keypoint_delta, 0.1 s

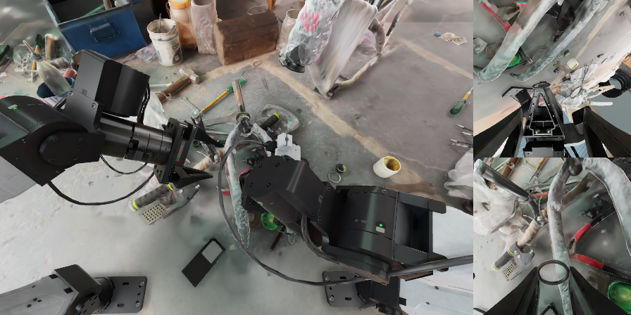R 32 380 155, -40 69 60, 88 47 3, 32. L -48 327 175, 78 61 10, 34 -56 75, 60. Camera 551, 1 88 48, 100 -1 0

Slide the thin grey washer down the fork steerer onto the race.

R490477500503484515492484515 L500500500501498504498503497
